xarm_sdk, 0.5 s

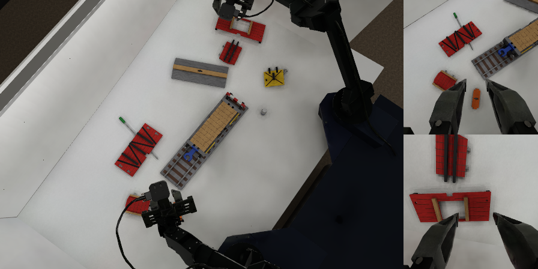R 525 -374 66, 0 18 -98, 95 32 6, 65. L 298 273 161, 47 -33 -82, -58 -81 0, 36. Camera 177 251 1280, 13 -17 -98, -80 -60 0
right.set_servo_cartesian([524.7, -374.5, 66.5, 176.5, -9.9, 109.3])
right.set_gripper_position(801)
left.set_servo_cartesian([297.9, 272.9, 161.2, -179.9, -35.0, -35.6])
left.set_gripper_position(446)

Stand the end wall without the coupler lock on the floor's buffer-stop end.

right.set_servo_cartesian([476.8, -327.7, 92.0, 178.4, -9.8, 105.5])
right.set_gripper_position(798)
left.set_servo_cartesian([297.7, 272.9, 160.9, -180.0, -34.9, -35.6])
left.set_gripper_position(440)
